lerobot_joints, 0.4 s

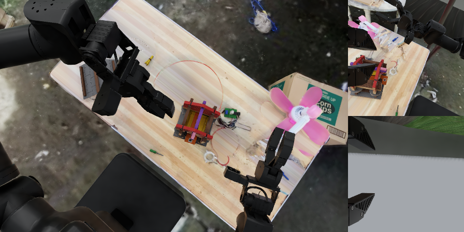R joints -6 -38 7 -109 56 -3 -1, 608 -232 352, 90 32 29, -30 0 95, 86. L joints -134 54 -118 -99 40 -26 -62, 418 78 411, 6 -66 -74, -44 65 -62, 28. Camera 342 -12 985, 14 11 -98, 62 -78 0
{"right_j1.pos": -6.0, "right_j2.pos": -37.9, "right_j3.pos": 6.7, "right_j4.pos": -108.8, "right_j5.pos": 56.3, "right_j6.pos": -2.7, "right_j7.pos": -1.3, "right_grip.pos": 79, "left_j1.pos": -133.8, "left_j2.pos": 54.2, "left_j3.pos": -118.5, "left_j4.pos": -99.4, "left_j5.pos": 40.1, "left_j6.pos": -25.9, "left_j7.pos": -62.2, "left_grip.pos": 26}

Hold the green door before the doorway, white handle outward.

{"right_j1.pos": -9.0, "right_j2.pos": -37.1, "right_j3.pos": 6.6, "right_j4.pos": -97.9, "right_j5.pos": 40.8, "right_j6.pos": -12.2, "right_j7.pos": -1.4, "right_grip.pos": 80, "left_j1.pos": -129.6, "left_j2.pos": 46.8, "left_j3.pos": -113.7, "left_j4.pos": -85.6, "left_j5.pos": 35.0, "left_j6.pos": -45.1, "left_j7.pos": -64.5, "left_grip.pos": 26}
